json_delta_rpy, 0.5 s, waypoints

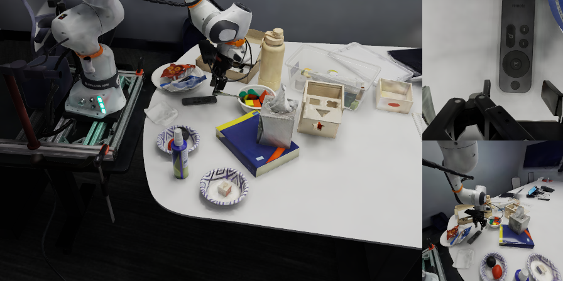R 390 128 61, -28 -10 -95, -26 97 -2, 61. Camera 505 -1120 969, -7 72 -69, 99 10 0

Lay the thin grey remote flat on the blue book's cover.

{"arm": {"position": {"x": -9.7, "y": 6.1, "z": -37.6}, "rotation": {"roll": 1.4, "pitch": -0.8, "yaw": -1.3}}}
